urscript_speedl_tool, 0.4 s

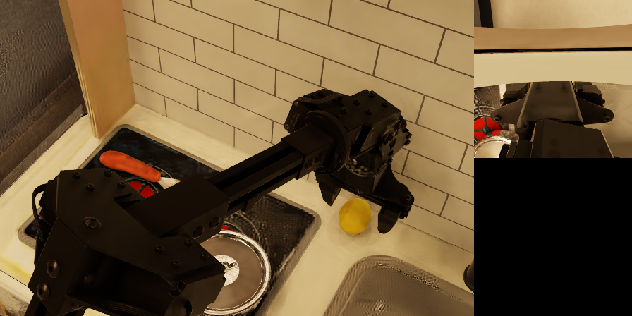R 127 540 395, 11 98 18, 85 0 -52, 52. Camera 591, 0 76 65, 100 0 0

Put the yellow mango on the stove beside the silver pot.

speedl(in_tool([-0.001, -0.007, 0.038, 0.00, -0.01, 0.00]), a=5)
rq_move(0)
